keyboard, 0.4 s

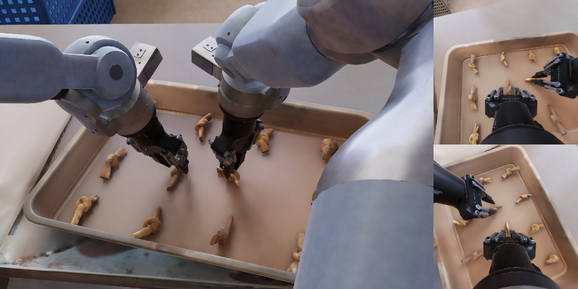R -50 682 652, -18 97 18, 69 -1 73, 14. L -142 681 671, 19 93 31, 86 0 -51, 34. Camera 705, -7 69 72, 99 11 0

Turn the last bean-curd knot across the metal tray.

R> r8 x3 L> r9
